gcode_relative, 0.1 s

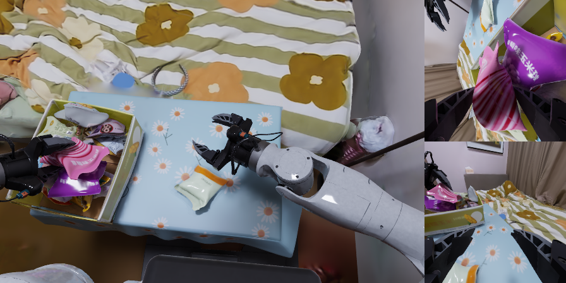R 378 54 177, 47 80 -37, 87 -50 0, 78. L 288 401 177, 52 -44 -74, -56 48 -68, 66. Camera 91 15 881, 35 3 -94, 9 -100 0

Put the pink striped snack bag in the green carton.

T1 G91 G1 X0.0 Y0.0 Z0.0 A0.0 B0.0 C0.0 S78.8
T2 G91 G1 X0.1 Y0.0 Z-1.6 A0.0 B0.0 C0.0 S62.1
